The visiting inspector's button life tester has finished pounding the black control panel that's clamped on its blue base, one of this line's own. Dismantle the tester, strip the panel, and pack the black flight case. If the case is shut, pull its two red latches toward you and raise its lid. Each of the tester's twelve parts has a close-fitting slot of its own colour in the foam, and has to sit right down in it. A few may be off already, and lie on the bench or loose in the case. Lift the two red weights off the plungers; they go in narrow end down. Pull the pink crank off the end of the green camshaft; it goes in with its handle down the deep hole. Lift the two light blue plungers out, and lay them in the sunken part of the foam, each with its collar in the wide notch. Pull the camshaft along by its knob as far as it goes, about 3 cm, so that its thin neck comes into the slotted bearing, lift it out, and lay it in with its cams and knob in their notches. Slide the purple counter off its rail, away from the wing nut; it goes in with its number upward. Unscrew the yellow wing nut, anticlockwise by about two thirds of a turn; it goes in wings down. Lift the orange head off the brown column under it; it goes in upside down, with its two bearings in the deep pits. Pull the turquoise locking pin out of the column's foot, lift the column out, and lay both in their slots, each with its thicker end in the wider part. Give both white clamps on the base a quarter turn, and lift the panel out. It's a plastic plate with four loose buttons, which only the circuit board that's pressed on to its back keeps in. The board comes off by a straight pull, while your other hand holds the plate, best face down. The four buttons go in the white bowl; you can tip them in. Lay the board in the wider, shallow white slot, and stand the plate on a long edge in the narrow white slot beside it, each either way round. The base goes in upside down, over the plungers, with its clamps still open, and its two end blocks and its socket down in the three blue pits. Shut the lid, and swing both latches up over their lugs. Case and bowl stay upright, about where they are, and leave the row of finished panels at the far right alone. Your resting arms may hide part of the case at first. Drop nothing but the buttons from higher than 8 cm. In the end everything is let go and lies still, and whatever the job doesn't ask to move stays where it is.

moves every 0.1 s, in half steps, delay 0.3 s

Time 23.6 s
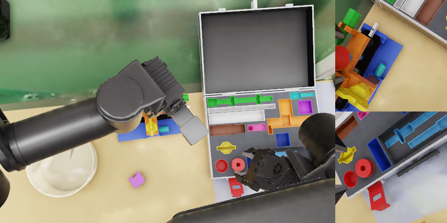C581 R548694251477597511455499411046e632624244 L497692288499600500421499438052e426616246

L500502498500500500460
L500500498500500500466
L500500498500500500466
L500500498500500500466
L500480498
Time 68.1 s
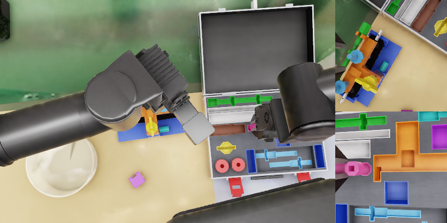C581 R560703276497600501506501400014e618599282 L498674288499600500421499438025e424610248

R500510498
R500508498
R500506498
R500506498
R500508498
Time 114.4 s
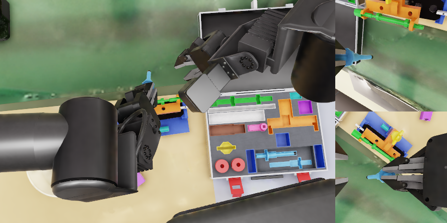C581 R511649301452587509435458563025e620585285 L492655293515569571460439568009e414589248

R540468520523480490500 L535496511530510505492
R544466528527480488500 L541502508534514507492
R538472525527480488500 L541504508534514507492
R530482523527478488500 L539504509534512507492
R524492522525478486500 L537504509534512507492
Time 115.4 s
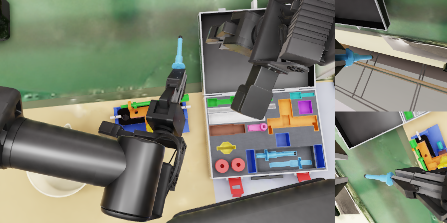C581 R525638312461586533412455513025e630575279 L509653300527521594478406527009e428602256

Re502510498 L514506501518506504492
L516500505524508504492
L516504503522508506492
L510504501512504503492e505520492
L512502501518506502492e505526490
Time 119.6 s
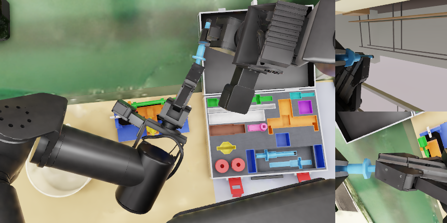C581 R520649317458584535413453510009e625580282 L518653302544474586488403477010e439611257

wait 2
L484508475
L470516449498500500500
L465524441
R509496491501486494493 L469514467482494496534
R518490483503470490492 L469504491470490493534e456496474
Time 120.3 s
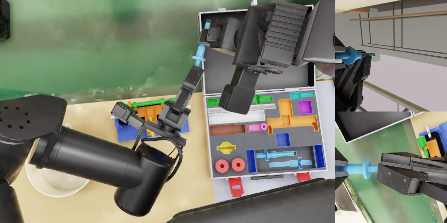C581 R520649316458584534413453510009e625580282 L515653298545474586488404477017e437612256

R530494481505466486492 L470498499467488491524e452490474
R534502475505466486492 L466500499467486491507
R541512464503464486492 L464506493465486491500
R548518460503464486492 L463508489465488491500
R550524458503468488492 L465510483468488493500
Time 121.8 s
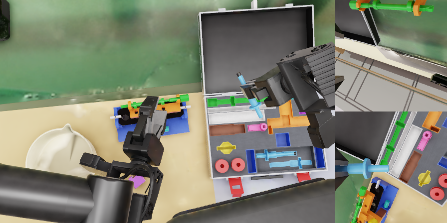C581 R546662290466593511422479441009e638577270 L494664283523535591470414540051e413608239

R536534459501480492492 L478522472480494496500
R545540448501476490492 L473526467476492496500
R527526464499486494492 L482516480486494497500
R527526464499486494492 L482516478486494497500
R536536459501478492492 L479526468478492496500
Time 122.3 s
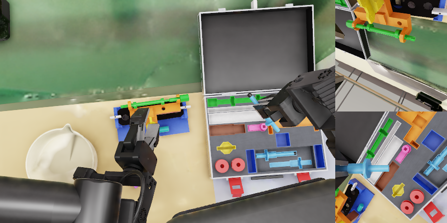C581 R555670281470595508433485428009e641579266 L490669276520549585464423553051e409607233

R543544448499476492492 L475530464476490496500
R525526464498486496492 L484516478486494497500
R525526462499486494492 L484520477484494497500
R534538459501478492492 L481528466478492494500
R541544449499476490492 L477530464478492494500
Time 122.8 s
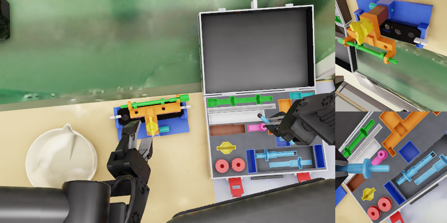C581 R564678272475597504445490417009e643582262 L485675269517562577458434562051e405605228

R541544449499476490492 L478534458476492496500
R539544449499474490492 L478538454472490496500
R532538453499476492492 L481534462476492496500
R530542452499474490492 L479538462474490496500
R534548453501468488492 L478546452468488493500
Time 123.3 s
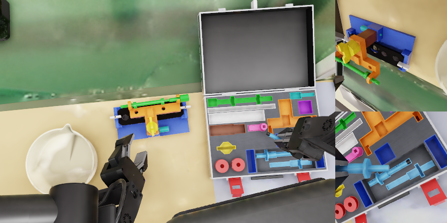C581 R573687263482598503462496408009e643584261 L482682260516575565451450571051e402603223

R525534462499478492492e494522501 L483532466478492496500
R521532464497476492492e489526507 L485534465478492496500
R521538470501470490492 L488542453470490493500
R514526473499480492492 L487532467478492498500
R510522481499480492492 L490528475482492498500
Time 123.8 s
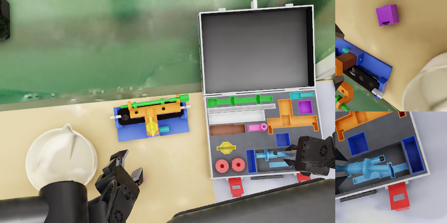C581 R580697256490600501484500401009e641589263 L479690251517586548443469576051e400602219

R507522491503476492492 L496530472478492496500
R505522488501478492492 L496532472478492496500
R503514488501486494492 L497520486488496497500
R500506496500494498492 L499516486490496497500
R500502496 L501516484488496497500
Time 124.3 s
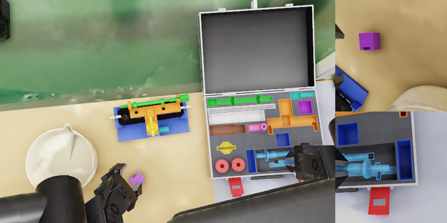C581 R582703252498600501505501400009e636593269 L477699242517594530437487576051e400602218

L501516486488496499500
L501514490490496499500
L501514490492496497500
L501514488492496497500
L501512488490498499500
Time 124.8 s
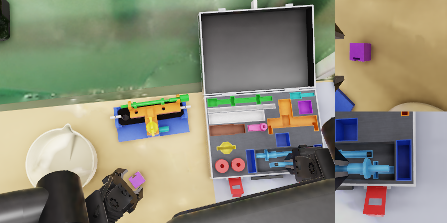C581 R582704251499600501507501400009e634595270 L477702240518596523434495575051e401603219

L501510490492498499500
L498506498
hold
hold
hold
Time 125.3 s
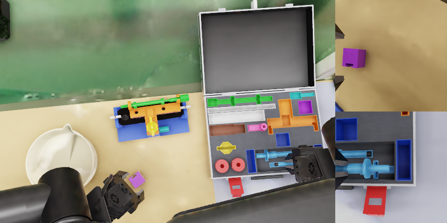C581 R582704251499600501507501400009e634595270 L478704238519597518432500574051e401604219

R502510498498500498492
R502518498496500498492
R500520496494500497492
R500516498
R500516498496500498492
R500514498
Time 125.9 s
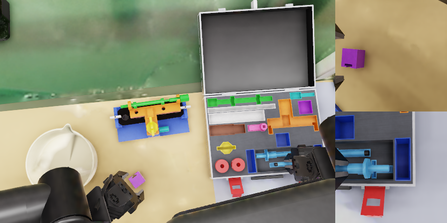C581 R583707251500600499507499400009e633596271 L478704238519597518432500574051e401604219

R498512500
R498510498
R498506498
hold
hold
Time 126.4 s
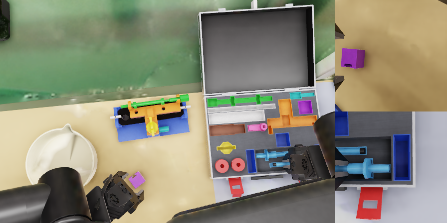C581 R583710251501600497507497400009e631597273 L477704238519597518432500574051e401604219

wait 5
R498500502
R498502502
R498506500
R500506500
R500506500
R498506500
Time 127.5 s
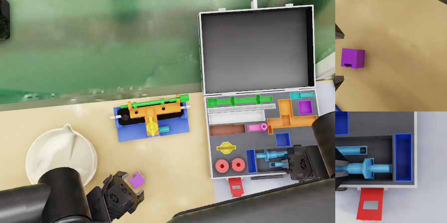C581 R583711251501600497507497400009e630598273 L477704238519597518432500574051e401604219

R498506498
hold
hold
hold
hold
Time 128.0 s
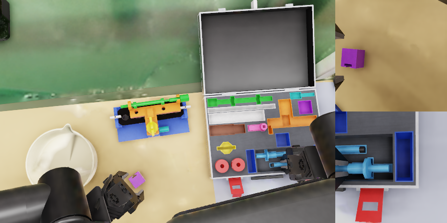C581 R582712251501600497507497400009e630599273 L477704238519597518432500574051e401604219

R500500500500500498514
R500500500500500498505
hold
hold
hold
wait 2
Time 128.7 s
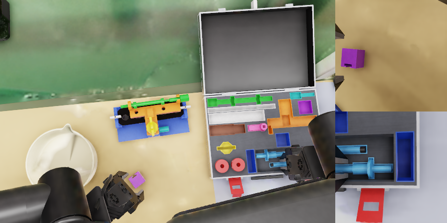C581 R582712251502600497507497400014e630599273 L477704238519597518432500574051e401604219

R500480500
R500460500
R497430506
R497410508
R493442509
R493480509
R500498504
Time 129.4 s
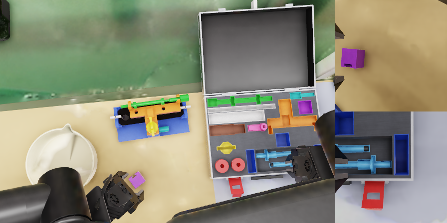C581 R583699250503600496507496400014e632595272 L477704238519597518432500574051e401604219

hold
hold
hold
hold
hold
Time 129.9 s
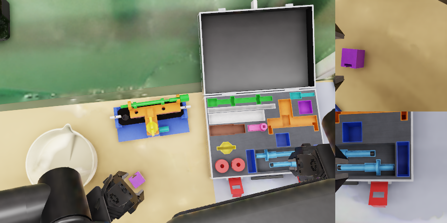C581 R582697251502600497507497400014e634592271 L477704238519597518432500574051e401604220

L500506502500510500500
L497512506498520500500
L499516510500514500500
L503518512
L506522505
L508524501
L510534503
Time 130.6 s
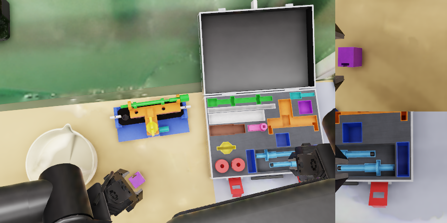C581 R582697251502600497507497400014e634592271 L477708239521597516439500579051e403605221

L512542505
L510538503
L510530501
L506514499
L504504498
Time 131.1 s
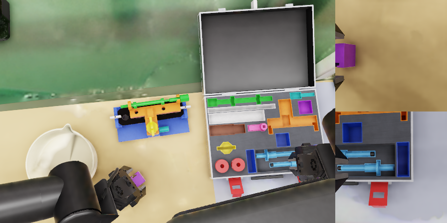C581 R582697251502600497507497400014e634592271 L479716240521597516439500579051e405609224

L502500498500502500460
L502500500500502500460
L502500500500500500461
L502500500500500500468
L502500500500500500468
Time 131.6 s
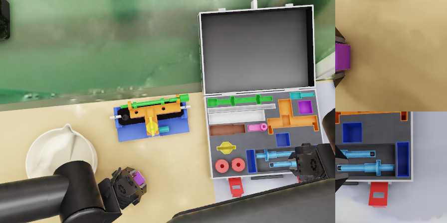C581 R582697251502600497507497400014e634592271 L479718240521597515439501579033e407610225

L500500500500500500468
L500480500
L500460502
L499448506
L499448508
L499468506
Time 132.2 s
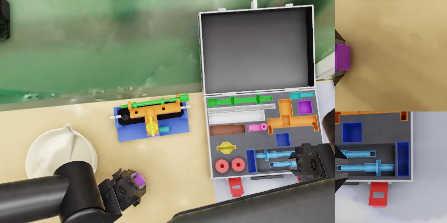C581 R582697251502600497507497400014e634592271 L480714239521597514439501579034e406609224

L499488508
L498498504
hold
hold
hold
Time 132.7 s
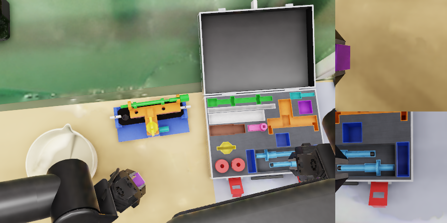C581 R582697251502600497507497400014e635591271 L480708240521597515439501579034e403605223

R493472511502500500538 L502490504497498492490
R488446525506500501538 L504484504491494483490
R482434541512500503527 L501480508492492481490
R487456531508500503509 L499486508495494488490
R483458531508500503500 L503484510495494488490
R479448534506500503500 L509480513492494481490
R472440546510498505500 L509476517492492479490
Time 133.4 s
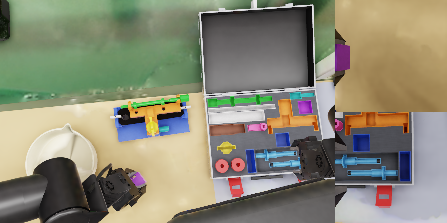C581 R580687255501600501507501400051e635587271 L481705240531595510437512576034e401602220

R481458536508498505500 L501486514495494488490
R477460536507498507500 L505484514495494488490
R471452538505500508500e497460506 L513478517491494483490
R466444545507500511500e497454506 L512474523492492481490
R479462536505498507500 L506482519495494488490
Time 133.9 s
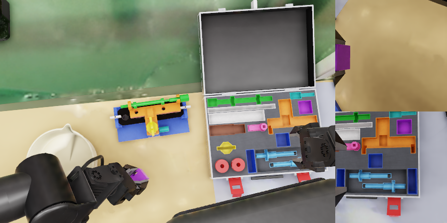C581 R575675262498600504507504400051e635581272 L483700242545589506436527572034e399599217

R475464534505498510500 L508482519495496488490
R466456539505498514500 L518474522492494481490
R460448547507500517500 L517472530492492481490
R473462534505500512500 L510482521495494488490
R469466533505498516500 L514478523493494485490
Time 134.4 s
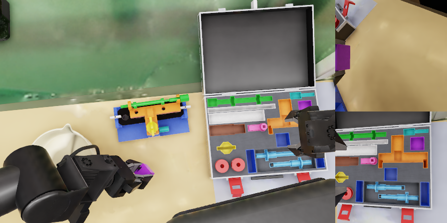C581 R567663271487599507508508401051e637574270 L488693247559580501439544565034e398597216

R461460537502498524500 L524470528490494479490
R460458541502500526500 L521470536492494481490
R460460539501500530500 L527464539490492477490
R456464538501500534500 L534456545489490471490
R474478524500502522500 L523472534494492481490
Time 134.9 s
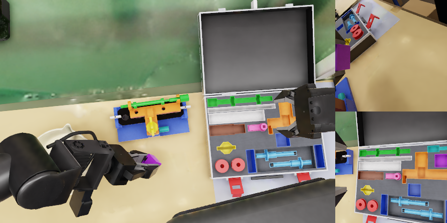C581 R558655279471595508507510401051e642572264 L492687253570571499443557559034e398596218

R478486518498502522500 L525474534491494483490
R468484519497500530500 L535462539486492475490
R482492517498502522500 L527470535492494481490
R483496513498500522500 L525472534492494481490
R473494512497500530500 L535462539488492473490
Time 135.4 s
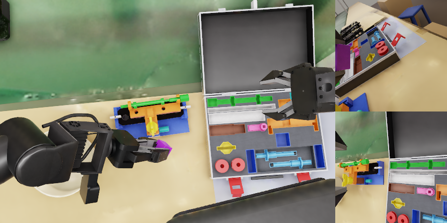C581 R548647286445583508505512401051e648576252 L500677263585553499453575547034e400598222

R485500509496502522500 L527474533492492479490e511520511
R488504505494502524500 L527476531490492479490e513522511
R477502508495500532500 L535464537486492473490
R490508505496502520500 L526476528492494481490
R490512501494502522500 L526478528492494481490
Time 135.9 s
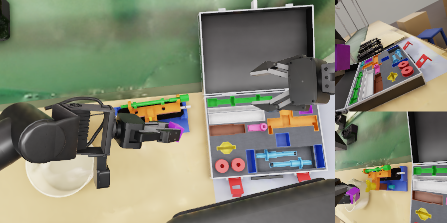C581 R542644289429570506504513401051e651578246 L507669271593537501465586538034e403601227

R478506502495500534500 L533468535487490471490
R484520501495502536500 L536464541485490467490
R486524495495502532500 L531474533485492471490
R493524493494502520500 L520486522489494483490
R493522491494500518500 L517488518491494483490
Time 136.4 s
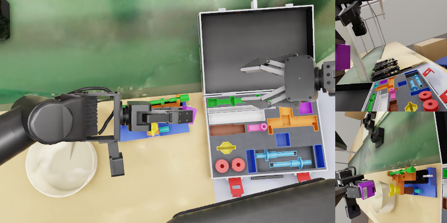C581 R537644290412546505501511401051e651580246 L514660280599514505485595526034e407605231

R491518493496500522500 L517484518492492479490
R493524491494500520500 L517488516492494481490
R495522493495500512500 L511494509493496487490
R498514496 L509494509493496487490
R500506498 L509492509491494483490
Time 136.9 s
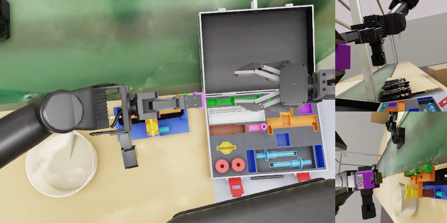C581 R534648289404526504498508400051e648583252 L519656286599497511501599517034e412610234

L509492509491494483490
L509494507491496483490
L509494509488492477490
L509496507485490471490
L506502501490494481490
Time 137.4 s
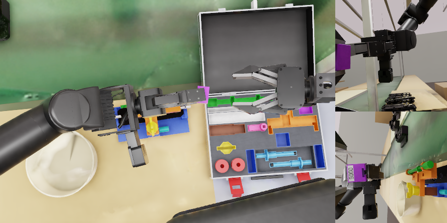C581 R534649288403525503498507400051e647584255 L520653288597483516515598510034e415614234

L504506498496498496490
hold
hold
hold
hold
